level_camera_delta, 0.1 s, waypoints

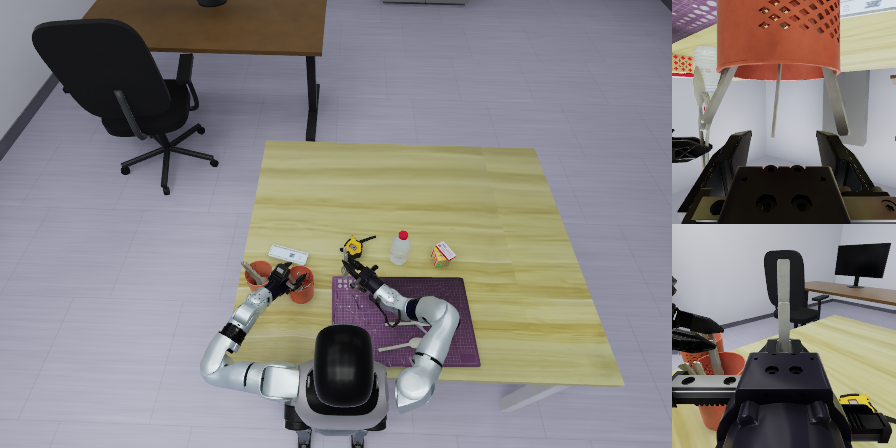R 43 987 552, -72 0 70, 70 -1 72, 9. L -106 1024 542, 57 31 76, -80 0 59, 56. Camera 1184, 1 82 57, 100 -1 0

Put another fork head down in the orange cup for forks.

R500501500500500500491 L515489509499501500501
